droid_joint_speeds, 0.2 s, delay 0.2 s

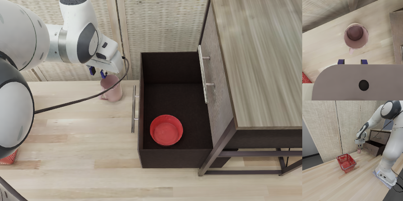R joints 5 7 -10 -132 2 137 59, 517 -43 194, -2 0 -100, -34 -94 1, 33. Camera 1 -250 868, 51 2 -86, 1 -100 -2

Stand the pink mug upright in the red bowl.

[-0.01, 0.07, 0.02, -0.02, 0.03, 0.14, -0.05, 0.57]
